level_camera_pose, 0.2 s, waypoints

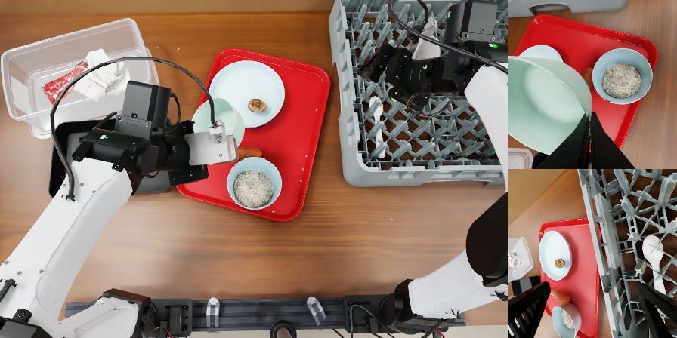R 250 613 379, -42 81 41, 82 53 -21, 91. L -77 625 227, 53 81 26, 16 21 -97, 3. Camera 789, 0 95 30, 100 0 0
R563653345458581541582553479091 L481656307553581526516521403003

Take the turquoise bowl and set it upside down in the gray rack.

R557649344442566548566573480092 L486652308569569523518515403000
